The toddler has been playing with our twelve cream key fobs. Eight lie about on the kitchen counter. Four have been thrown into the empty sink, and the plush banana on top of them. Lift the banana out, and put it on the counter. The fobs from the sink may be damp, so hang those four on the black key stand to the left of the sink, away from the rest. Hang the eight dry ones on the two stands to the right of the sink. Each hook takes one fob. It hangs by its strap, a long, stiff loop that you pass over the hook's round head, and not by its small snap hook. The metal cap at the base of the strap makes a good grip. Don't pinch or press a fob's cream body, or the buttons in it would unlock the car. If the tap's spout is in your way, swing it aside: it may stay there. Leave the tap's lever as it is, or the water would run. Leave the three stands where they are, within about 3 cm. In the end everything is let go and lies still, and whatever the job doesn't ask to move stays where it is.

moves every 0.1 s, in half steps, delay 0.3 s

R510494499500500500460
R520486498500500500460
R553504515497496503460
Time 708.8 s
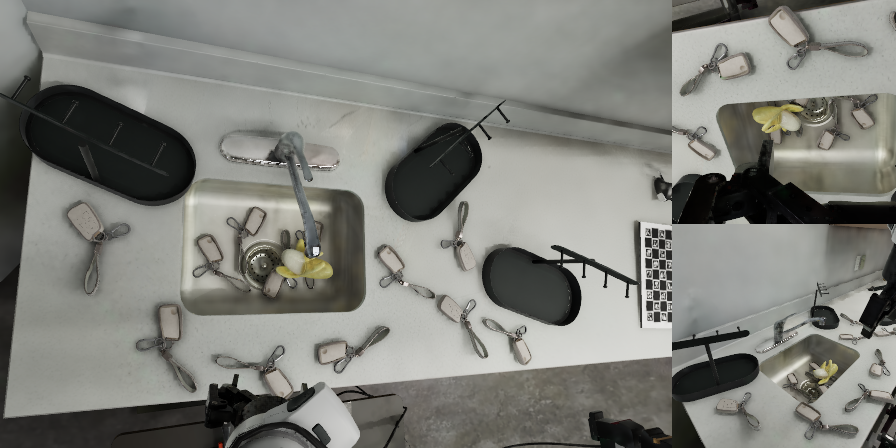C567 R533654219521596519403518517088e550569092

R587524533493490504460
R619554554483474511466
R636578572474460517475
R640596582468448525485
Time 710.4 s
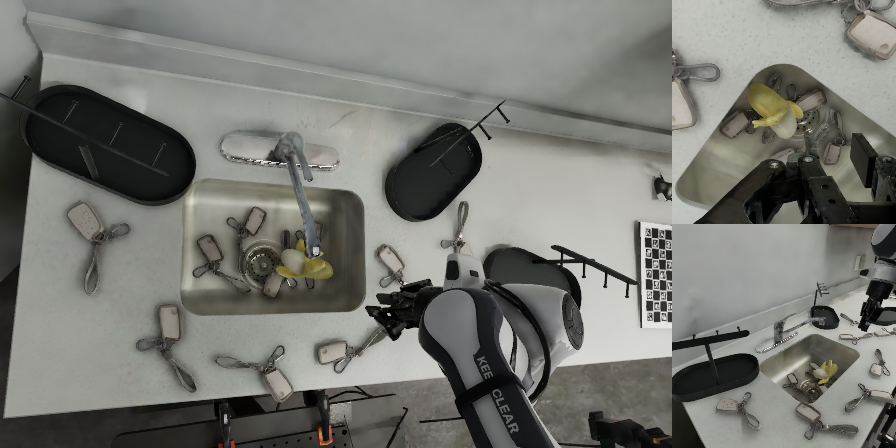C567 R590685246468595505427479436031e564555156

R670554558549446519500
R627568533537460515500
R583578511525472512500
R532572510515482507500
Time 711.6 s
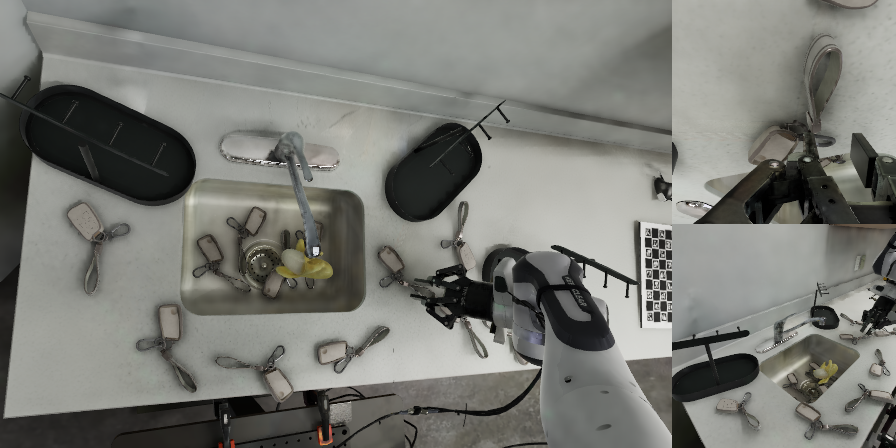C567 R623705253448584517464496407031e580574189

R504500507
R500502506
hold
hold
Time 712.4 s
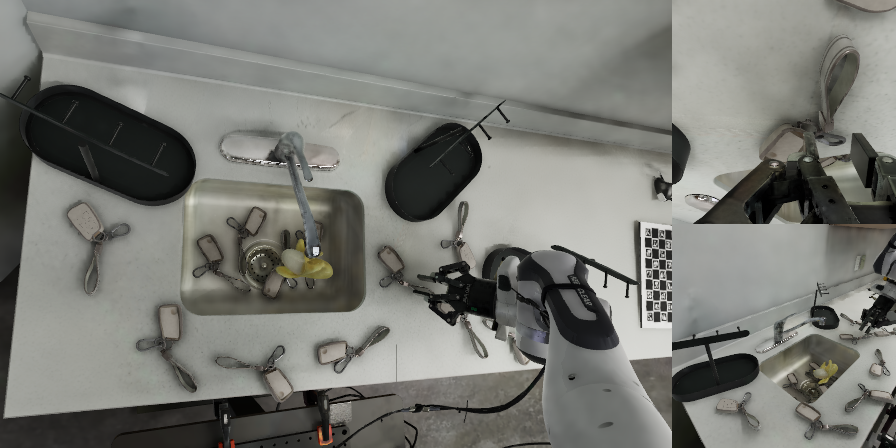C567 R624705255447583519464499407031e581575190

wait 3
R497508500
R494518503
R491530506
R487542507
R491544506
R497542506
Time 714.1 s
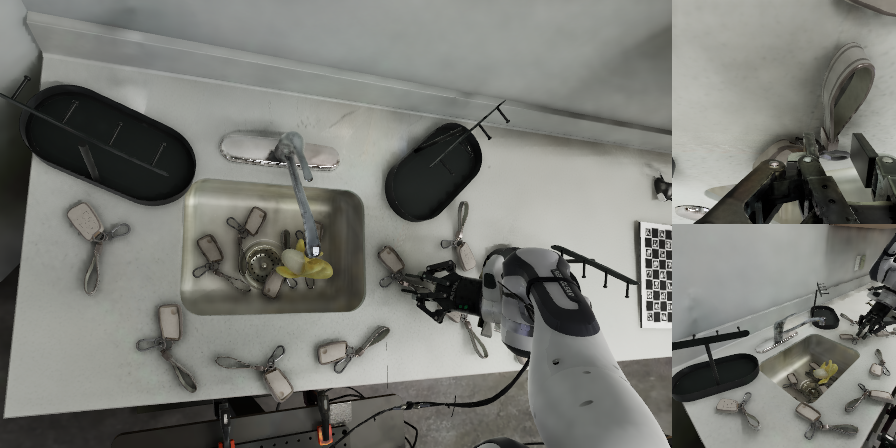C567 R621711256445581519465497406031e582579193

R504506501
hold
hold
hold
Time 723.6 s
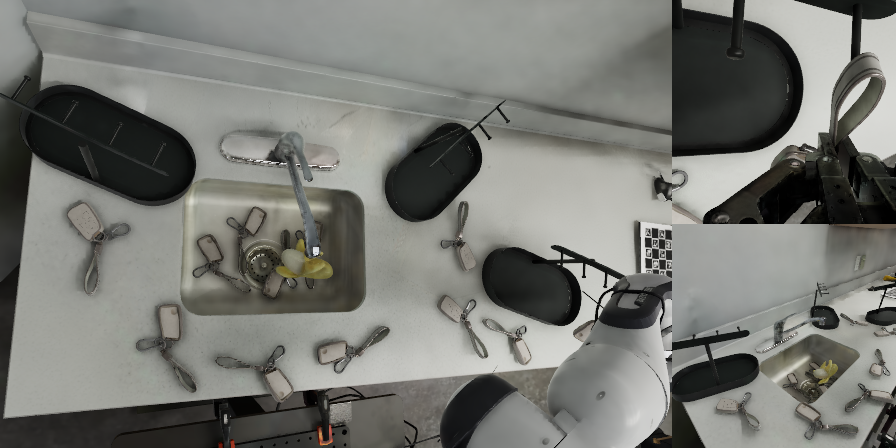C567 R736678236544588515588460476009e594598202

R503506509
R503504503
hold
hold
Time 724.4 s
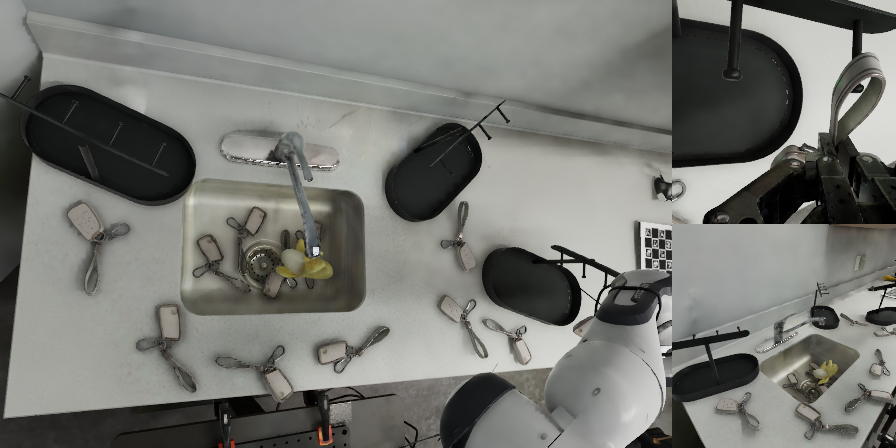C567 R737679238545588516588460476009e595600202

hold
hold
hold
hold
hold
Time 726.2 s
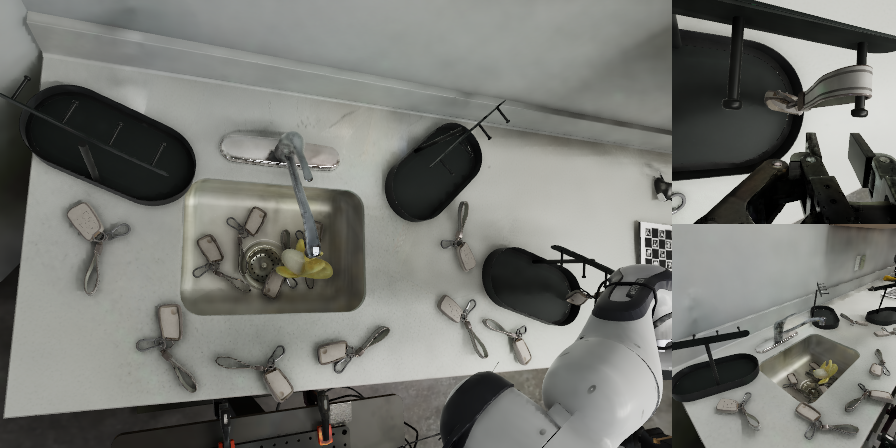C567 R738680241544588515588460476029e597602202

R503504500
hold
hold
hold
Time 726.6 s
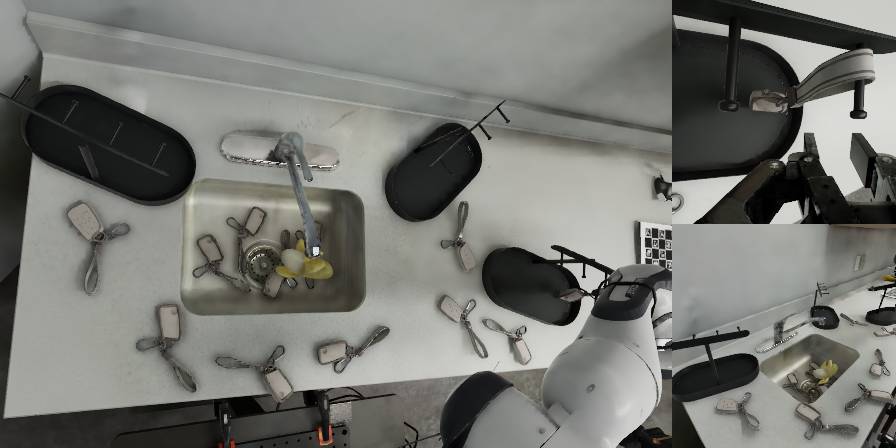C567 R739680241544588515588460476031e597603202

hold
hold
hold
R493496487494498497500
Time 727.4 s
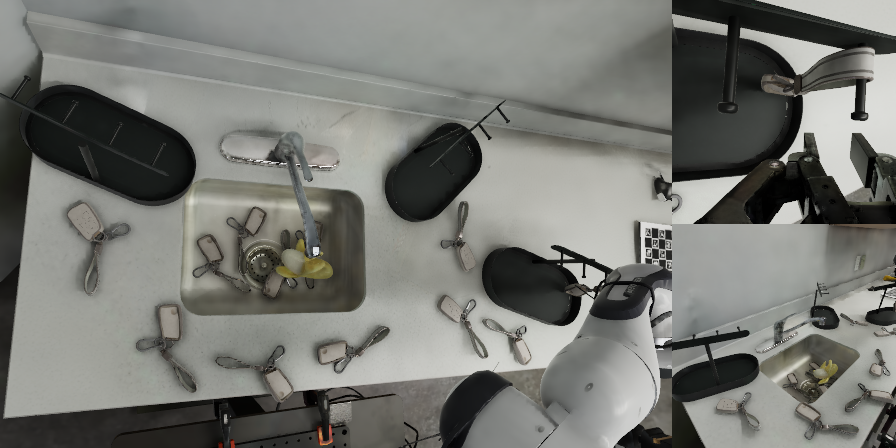C567 R739680241545588514588459477031e597603203

R356486463413440484500
R330508497405430488500
R322526514401422493500
R328552491408422497500
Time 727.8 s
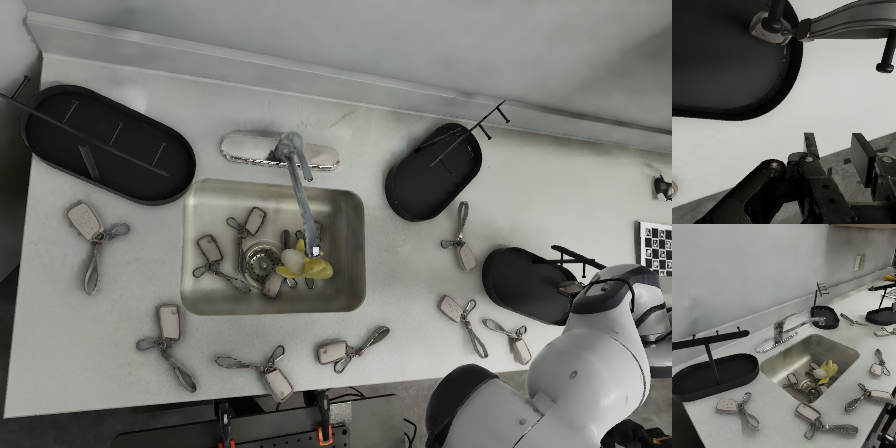C567 R734678233550587497587450502031e588601206

R345570460415422501500
R367582431432432504500
R383586416445438509500
R411584422463454508500
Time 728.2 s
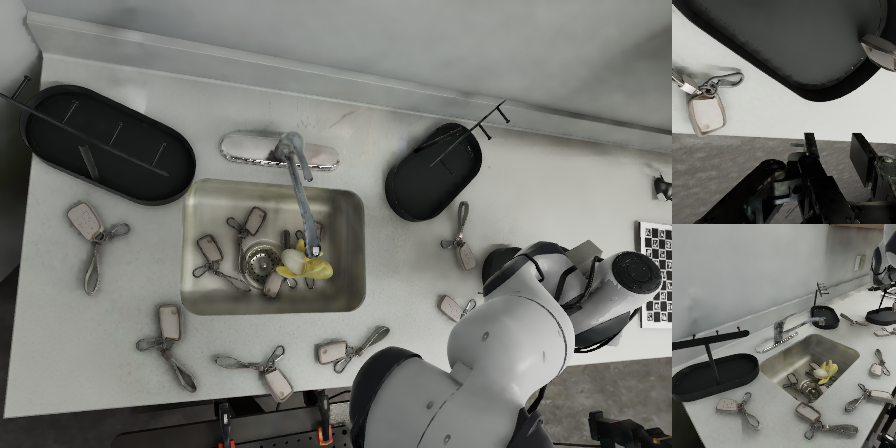C567 R708683239557579477575462554031e565601214

R430582437476464509500
R458564454487476507500
R479546467491484506500
R490522479496488504500
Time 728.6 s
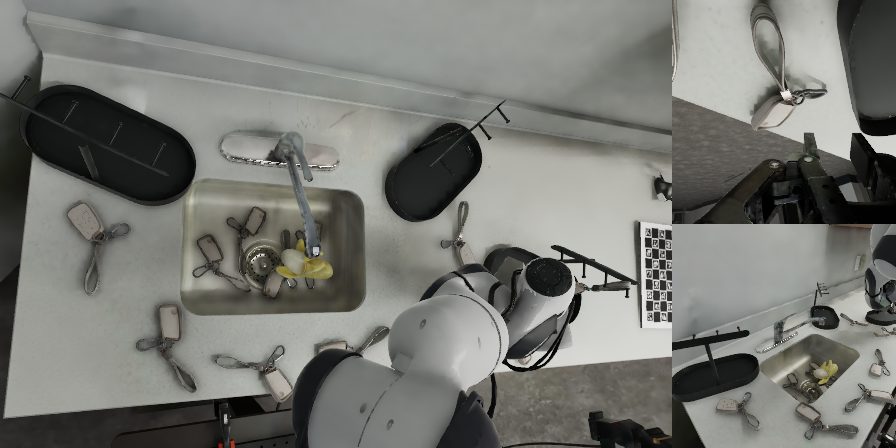C567 R693696231562573472557481580031e552603216

R496508484497490503500
R496502487499492501500
R495500489499492501500
R493502490497492503500
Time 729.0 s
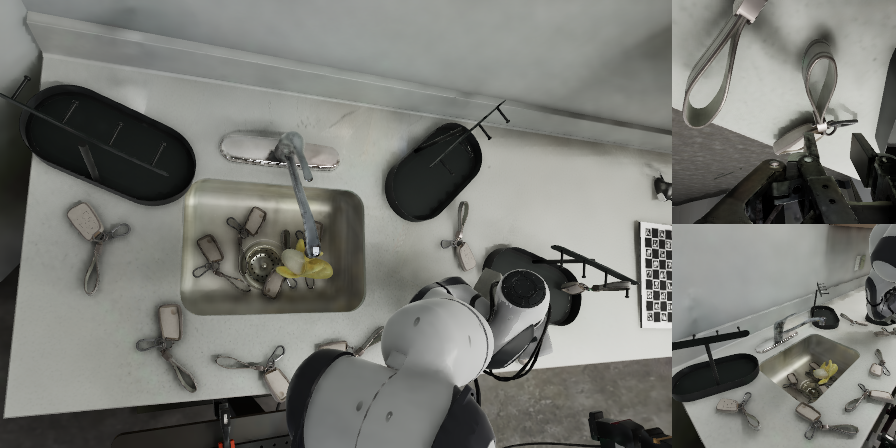C567 R690704228562573473554485583031e551604216

R493502490497492503500
R492502489499494501500
R493500490
R492500494
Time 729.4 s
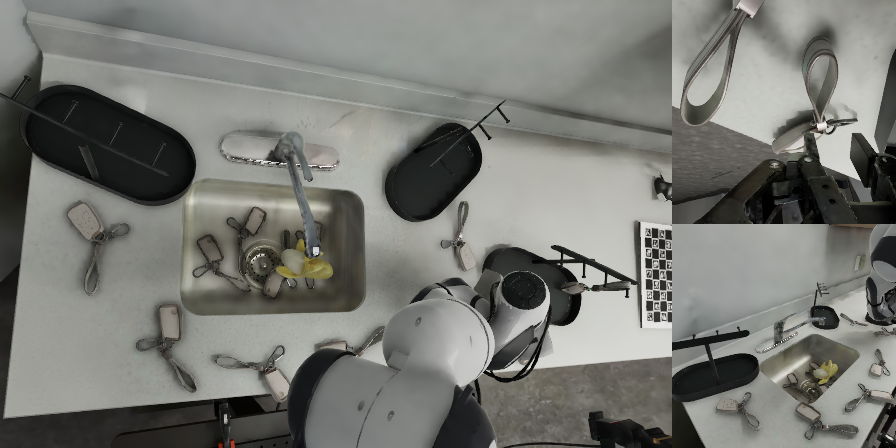C567 R690704228563573473553486584031e552604216

R492498500
R491498503
R493498504
R494498503
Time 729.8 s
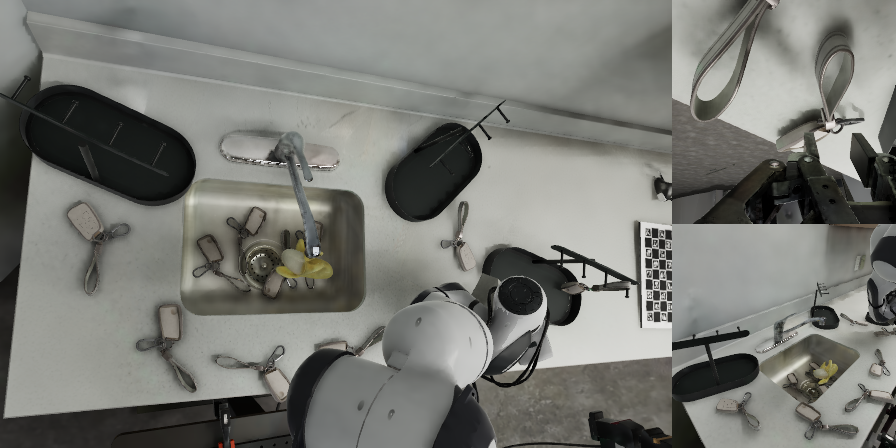C567 R690704226564572473551487585031e552604216

R496498501
hold
hold
hold
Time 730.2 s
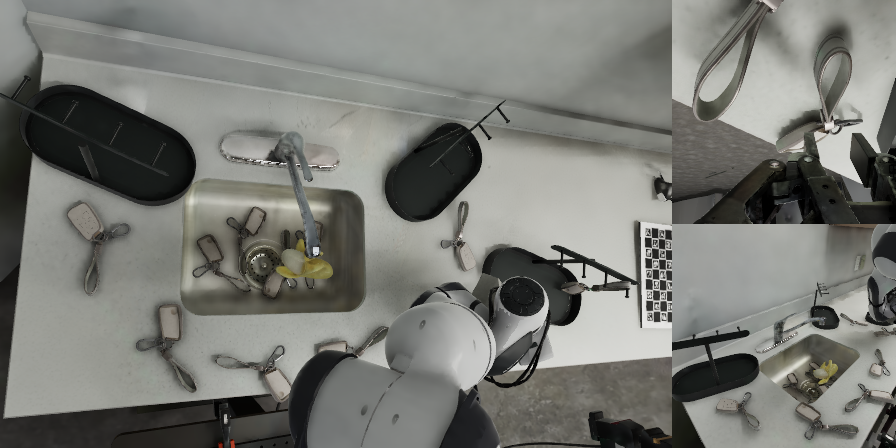C567 R689704226563573474551486585031e552602216

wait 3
R507510499
R511520497
R517532495
R524542493
R530542493
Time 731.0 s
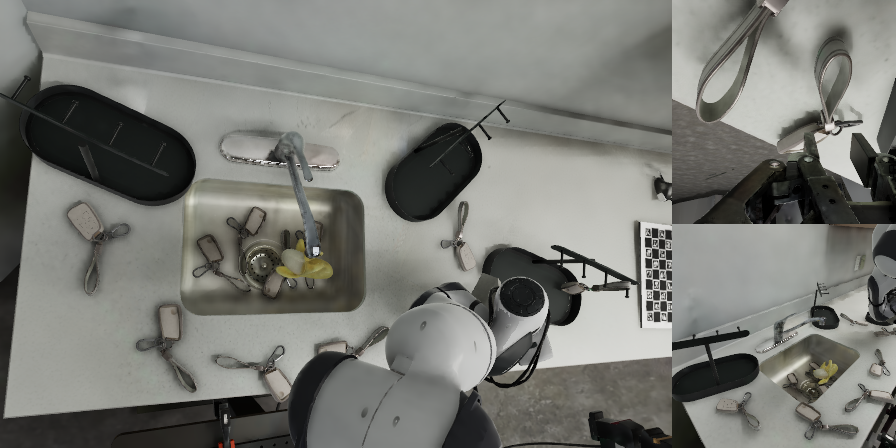C567 R689704226563574475551486585031e552602215

R533538496
R531528501
R530520505
R527514508
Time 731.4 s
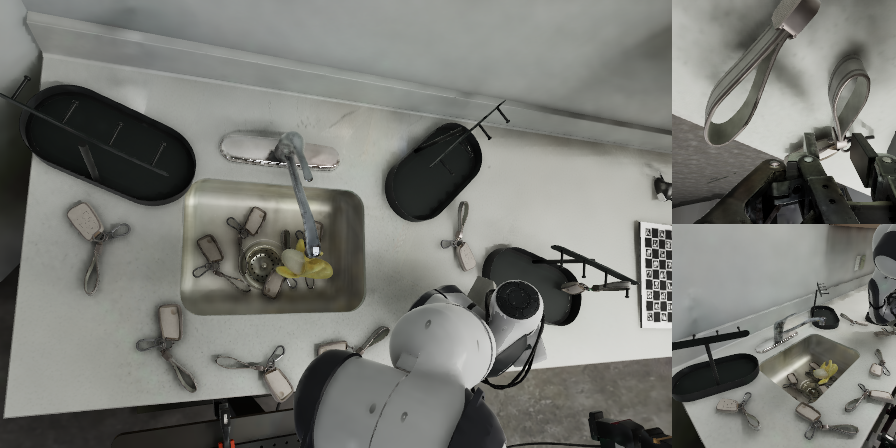C567 R689709225561575474551487585031e554603216

R524512508
R524510508
R523510506
R521510505
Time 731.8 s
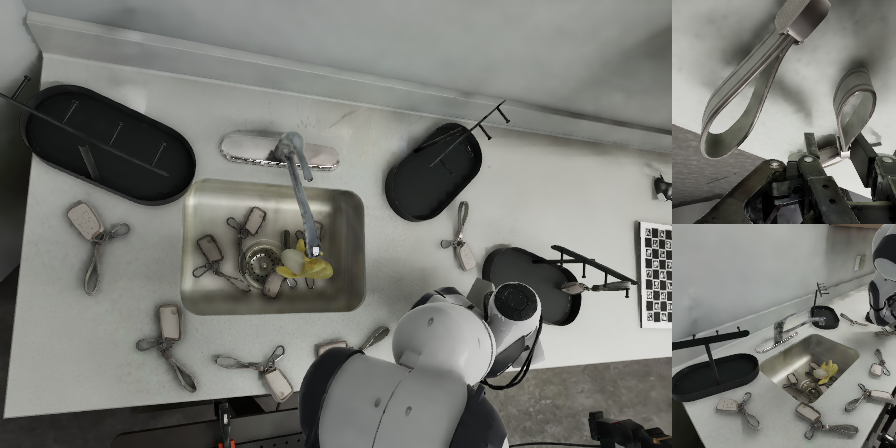C567 R690711224561575474551487585031e555604216

R517508503
R510504502
hold
R497498503
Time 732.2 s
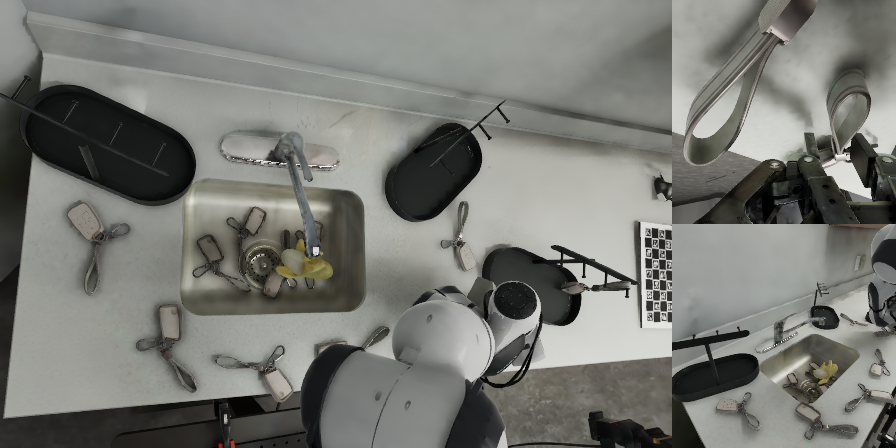C567 R692712225562574474551487585031e556606217

R496496501
R494496500
R494496500
R494496500
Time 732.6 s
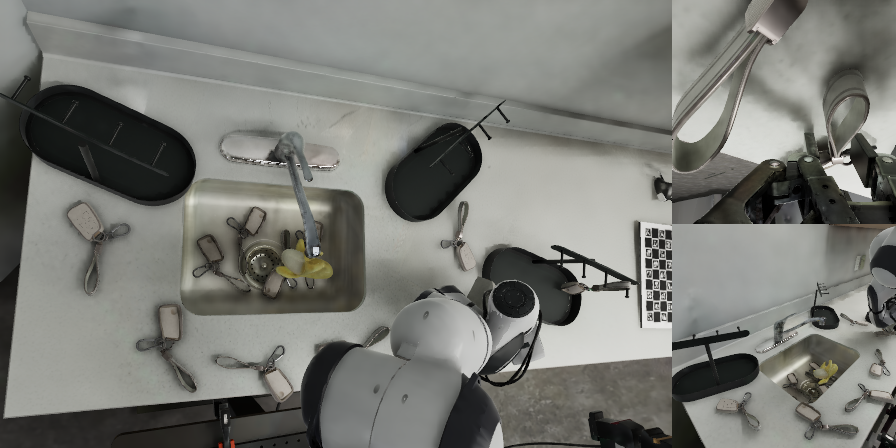C567 R693712225563573474550487585031e557608218

R494496500
R494496500
R494496500
R494496500
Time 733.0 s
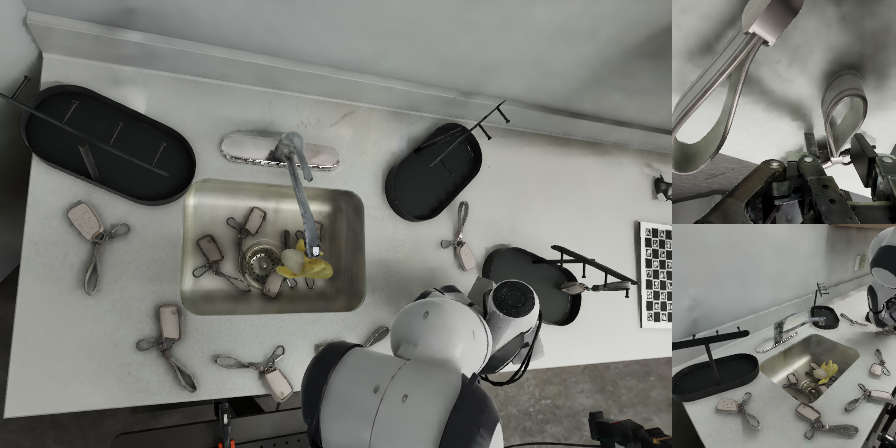C567 R693712225563573474551486585031e557608218

R496496499
R497498497
R496498496
R496498496
R497498494
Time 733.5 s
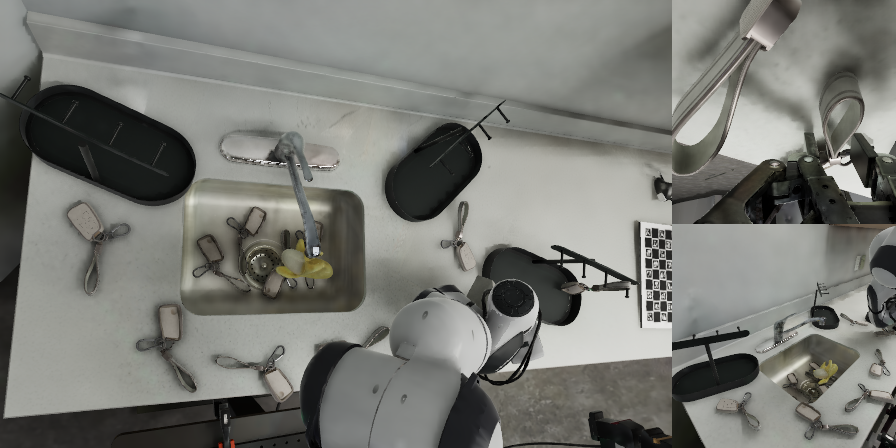C567 R693712226563573474551486585031e557608218

R497498494
R497500497
hold
hold
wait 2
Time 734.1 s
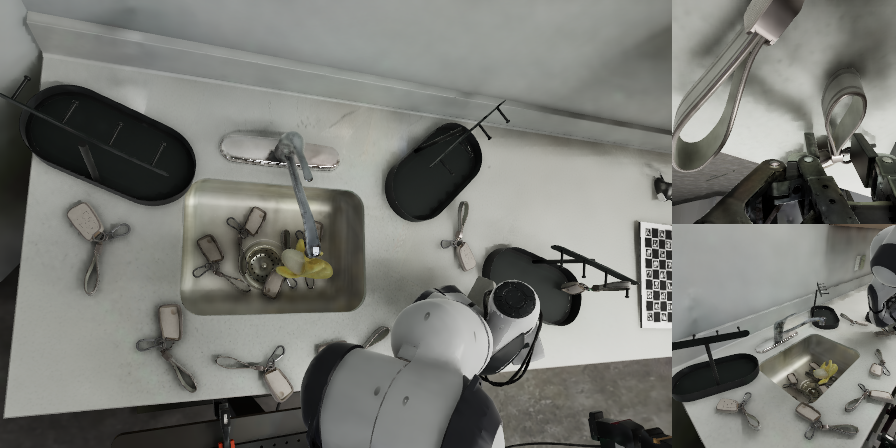C567 R693712225563573474551486585031e557607218

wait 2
R503500497
R506500497
R507500496
R510500496
R510500496
R513500496
R511502497
R511502497
R510502499
R510502499
R508502500
R508502503
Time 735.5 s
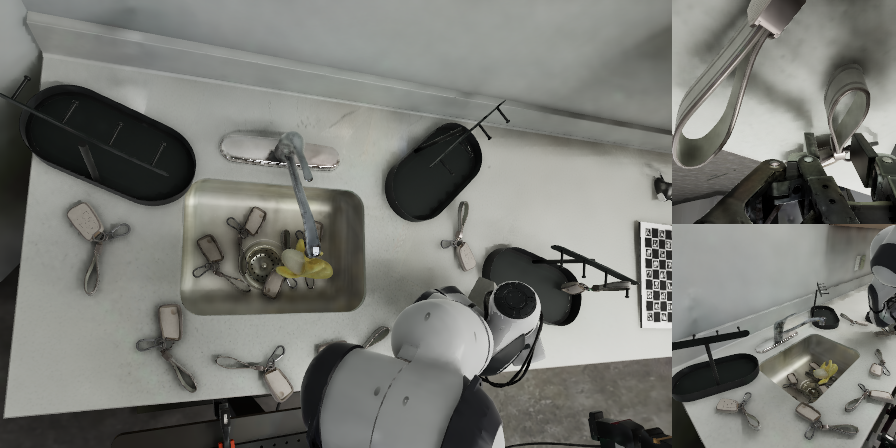C567 R693712224563573474552486585030e557607218

R506502506
R503502509
R501504507
R500504506
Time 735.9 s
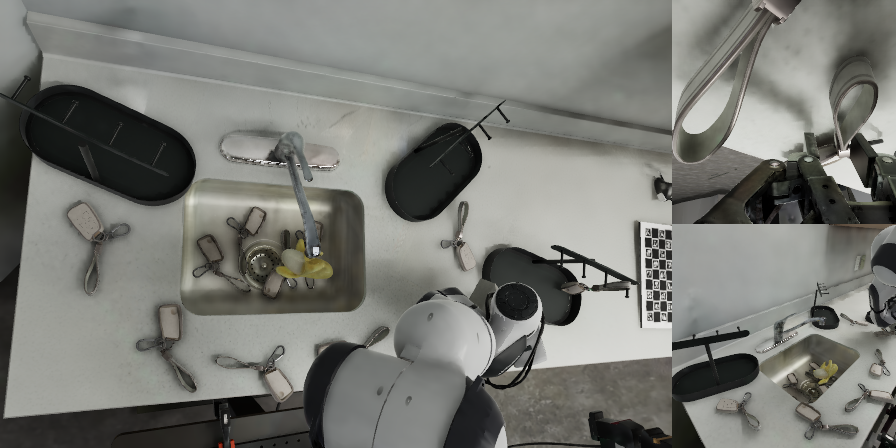C567 R694712223563573474552486585030e558607218

R500504503
hold
hold
hold
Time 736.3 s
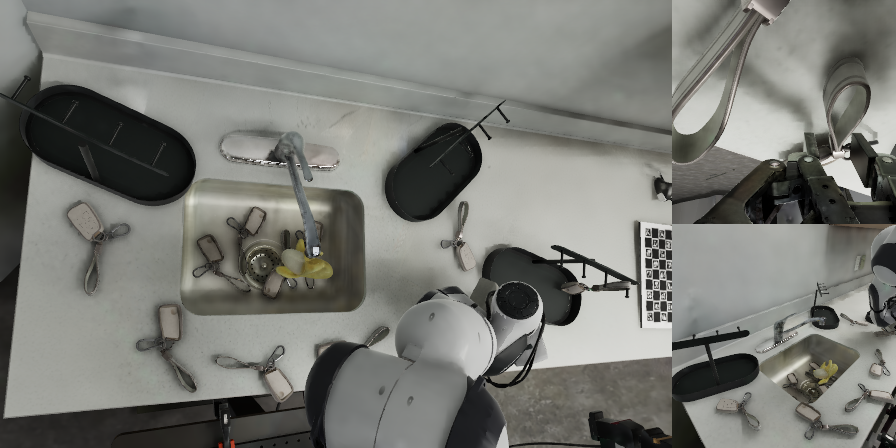C567 R694712224563573474551486585030e558607218

hold
R500500500500500500469
R500500500500500500469
R500500500500500500472
R500500500500500500483
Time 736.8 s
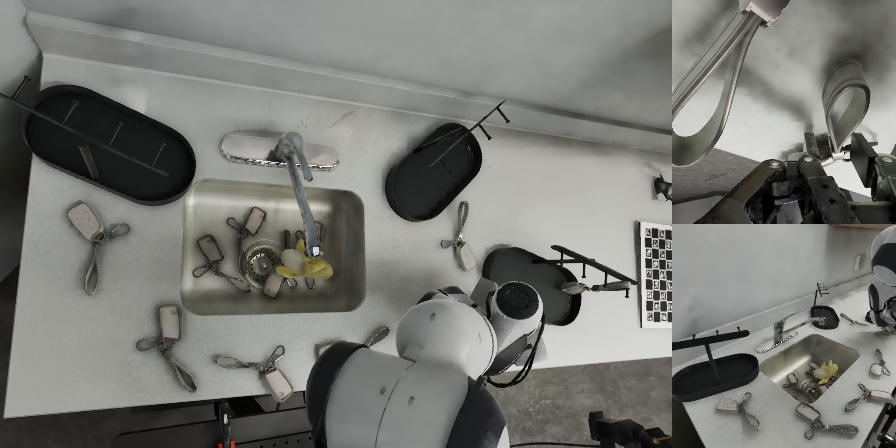C567 R694712224563573474551486585029e558607218

R499502499499500501490
R499500499499500501491
R499500499500500500491
hold
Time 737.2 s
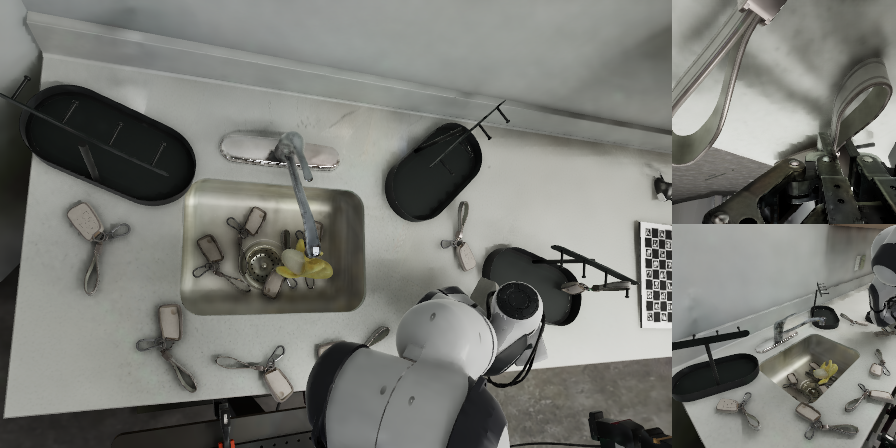C567 R694712224563573474551486585010e558607218

hold
hold
hold
hold
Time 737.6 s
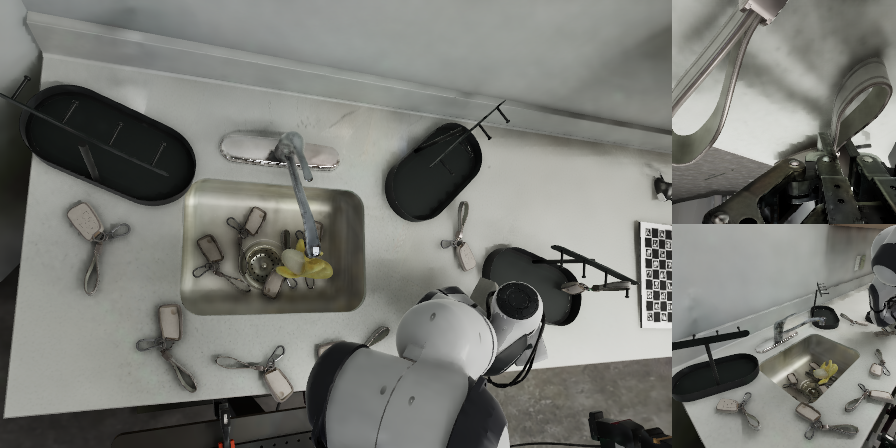C567 R694712224563573474551486585010e558607218

hold
R499500499
hold
R499486499504504496491
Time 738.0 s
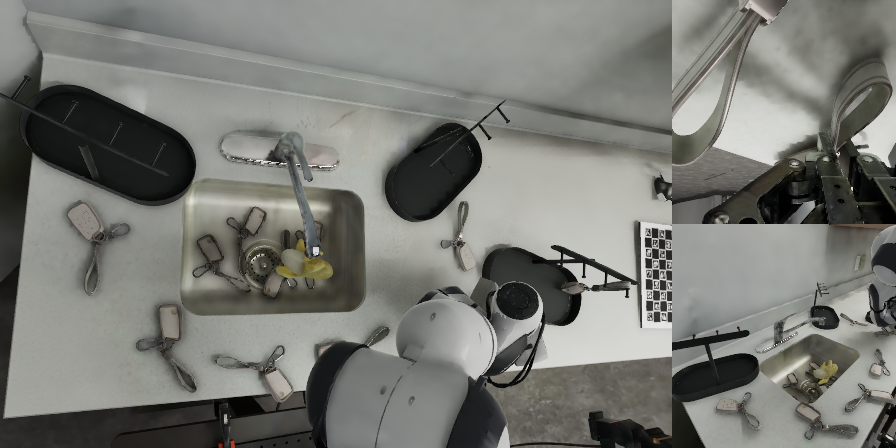C567 R694712224563573474551486585010e558607218

R499470499510506490491
R499426501532516475491
R496386499552526458491
R494352506580538453491
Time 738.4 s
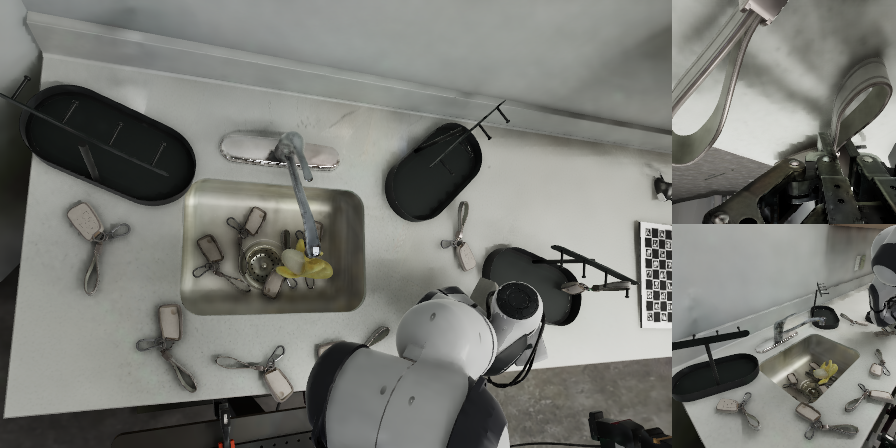C567 R694712225563573475551486585010e558607217

R493334513601544452491
R516344537615550470491
R540358559625552488491
R561386586623552515491
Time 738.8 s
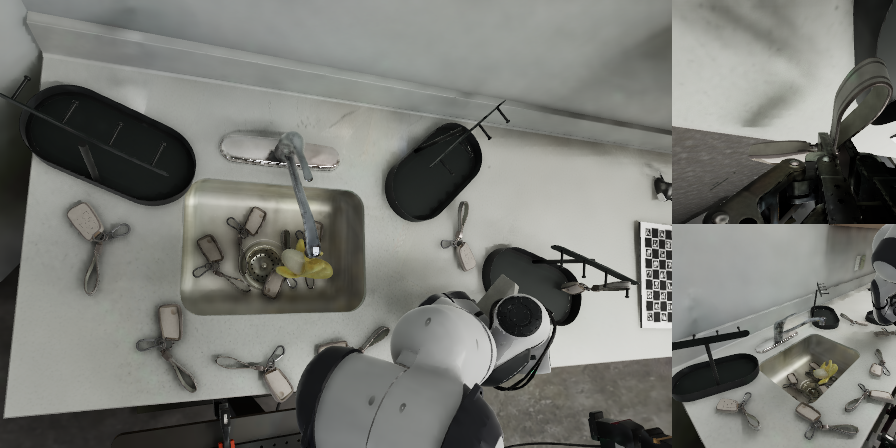C567 R697697227574565486554454571010e555603216

R574406609621548533491
R544444577598540539491
R504480538576532538491
R487510521549522531491
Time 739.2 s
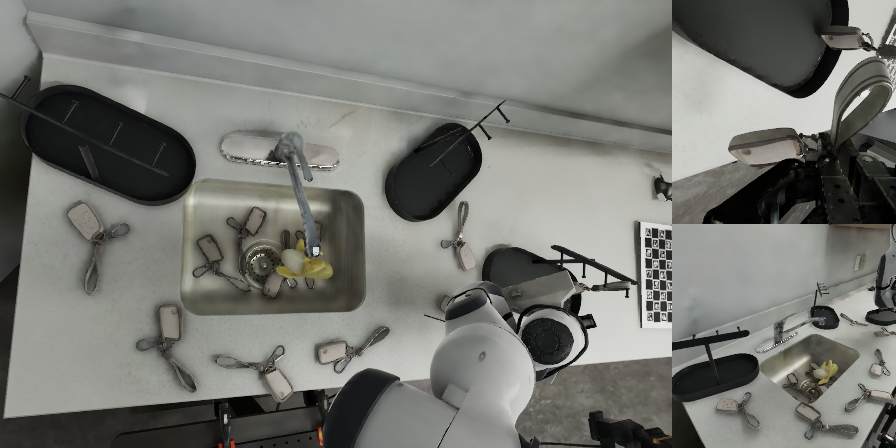C567 R702679234578563503561424520010e560590208

R481530524531514523491
R485536531517508514491
R494538534510506510491
R498534530506506509491
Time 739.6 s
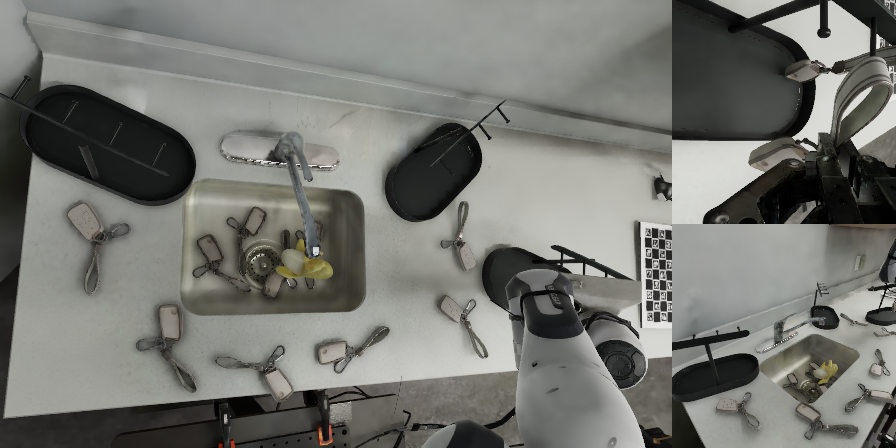C567 R708672240569570517572432484010e573578197

R502532526504506507491
R505530517503506506491
R504530513503508506491
R504532510501508504491
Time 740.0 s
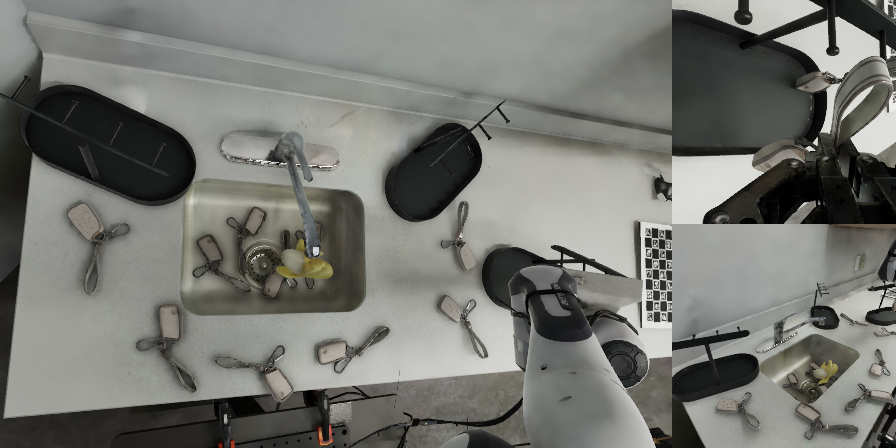C567 R707673243567571520574436481010e574577195

R503532509501506504491
R503530509501506504491
R503530509501506504491
R503526509501506504491
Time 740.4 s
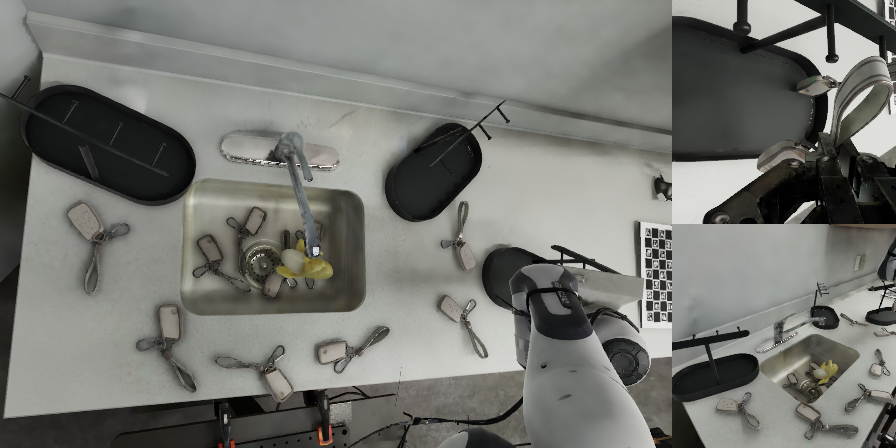C567 R707673244567572520574436480010e574578196

R504518507
R503510503
hold
R500496497
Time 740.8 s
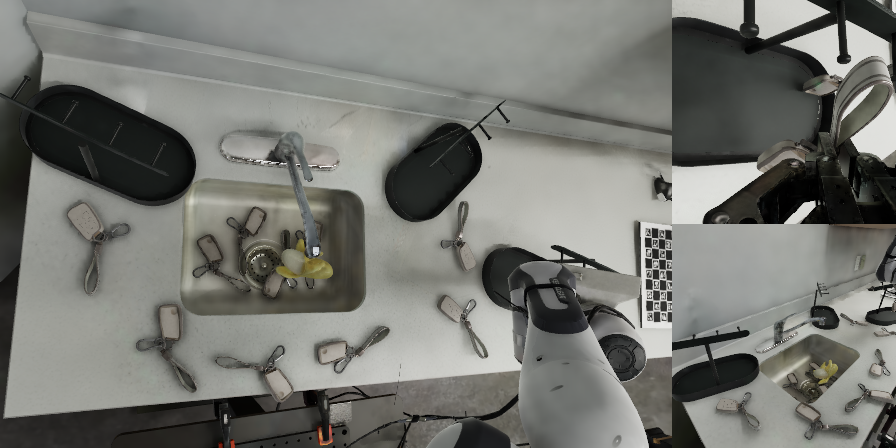C567 R707676245566573519575438478010e575580197

R497492497
R497492497
R496496499
R494498500
